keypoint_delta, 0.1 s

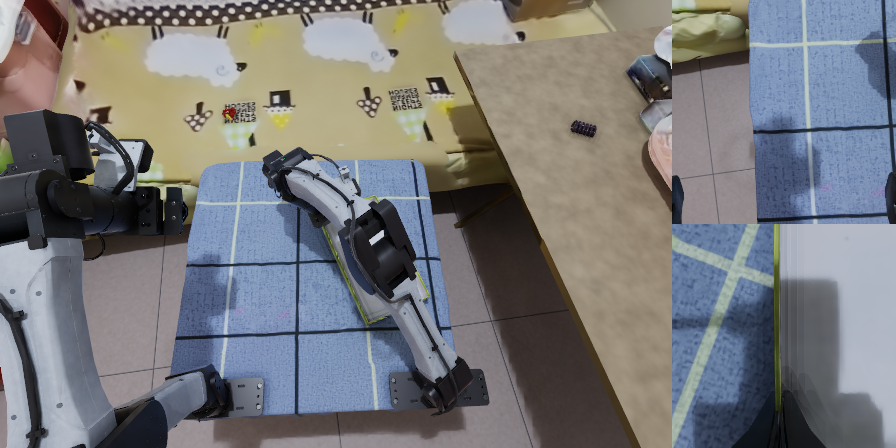R 7 764 409, 45 87 19, 41 -1 -91, 2. L -287 488 261, -2 88 47, 100 1 1, 98. Camera 865, 1 90 44, 100 -2 0

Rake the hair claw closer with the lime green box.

R500516502507499493503499501 L500500500500500500500500500
